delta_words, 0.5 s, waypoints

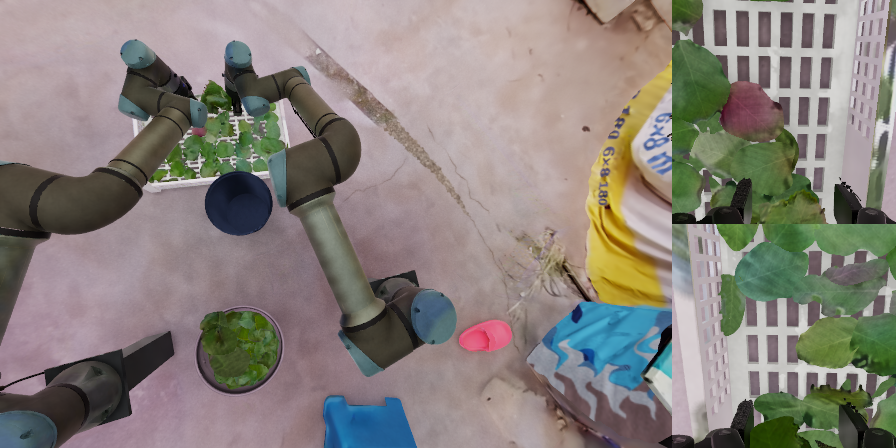R -216 1062 605, -20 98 4, 16 7 -98, 55. L -358 1059 582, 18 98 11, -18 -7 98, 55. Camera 1195, 17 98 13, 99 -17 0

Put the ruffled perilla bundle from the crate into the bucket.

R right 44 up 116 near 149 tipnear 2 ccw 1 close 1 L right 47 up 116 near 150 tipnear 2 open 1
